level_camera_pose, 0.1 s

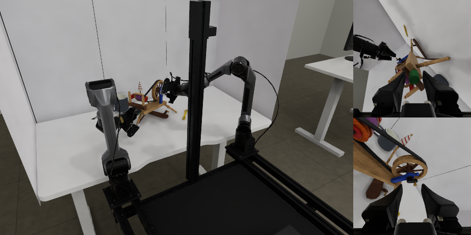R -46 531 1221, -49 34 80, 28 -81 51, 43. L -204 603 1076, 47 18 86, -58 80 14, 41. Camera 705, 0 50 87, 100 0 0
R488633555451534580528419551043 L449651519547518586442580514041

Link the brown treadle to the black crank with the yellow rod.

R488633555451534580528419551044 L449650519546518587443581513042
